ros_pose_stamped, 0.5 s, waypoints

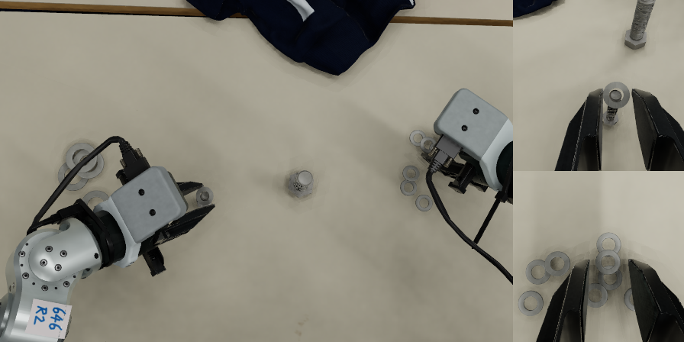R 351 -199 19, 34 46 -82, 80 -60 0, 26. L 294 72 68, 35 -71 -60, -89 -46 2, 18. Camera 241 10 683, 13 0 -99, -3 -100 0
right_pose: {position: {x: 0.3514, y: -0.1987, z: 0.0193}, orientation: {x: -0.853, y: -0.427, z: -0.268, w: 0.137}}
right_gripper: {position: 0.0255}
left_pose: {position: {x: 0.2942, y: 0.0716, z: 0.0684}, orientation: {x: 0.767, y: -0.463, z: 0.375, w: 0.240}}
left_gripper: {position: 0.0184}

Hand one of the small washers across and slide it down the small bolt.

right_pose: {position: {x: 0.3514, y: -0.1984, z: 0.0195}, orientation: {x: -0.853, y: -0.426, z: -0.268, w: 0.138}}
left_pose: {position: {x: 0.2927, y: 0.0739, z: 0.0655}, orientation: {x: 0.817, y: -0.484, z: 0.264, w: 0.170}}
left_gripper: {position: 0.0000}
